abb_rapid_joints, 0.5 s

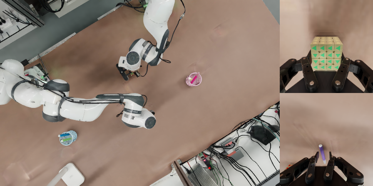R joints 35 61 14 -54 -3 94 27, 469 -35 41, -38 -14 -91, 34 -94 1, 40. L joints -35 17 -22 -139 13 156 23, 261 112 41, -2 -1 -100, -100 -2 2, 61. Camera 476 29 1382, -4 2 -100, 53 85 0
T_ROB_R: MoveAbsJ [34.7,61.5,14.1,-53.9,-3.0,93.5,27.0], vmax, fine, tool0;
T_ROB_R: g_MoveTo 40.4;
T_ROB_L: MoveAbsJ [-34.5,16.8,-21.9,-138.8,13.2,156.4,22.7], vmax, fine, tool0;
T_ROB_L: g_MoveTo 60.5;

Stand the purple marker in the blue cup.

T_ROB_R: MoveAbsJ [35.5,63.0,14.0,-51.2,-3.2,92.6,27.0], vmax, fine, tool0;
T_ROB_R: g_MoveTo 40.0;
T_ROB_L: MoveAbsJ [-35.9,17.9,-20.4,-137.6,15.4,156.3,21.6], vmax, fine, tool0;
T_ROB_L: g_MoveTo 20.3;
